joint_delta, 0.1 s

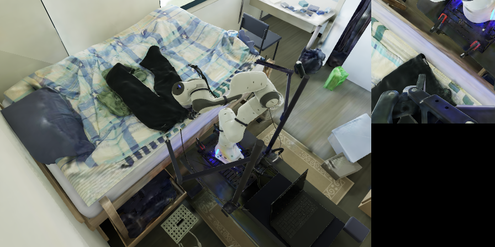R joints 62 -43 -1 -131 -17 69 19, 177 150 405, 7 -43 -90, -59 71 -39, 89. Camera -510 808 1568, 45 -38 -81, -65 -76 -1

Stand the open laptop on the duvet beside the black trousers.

R628431571457487470588500
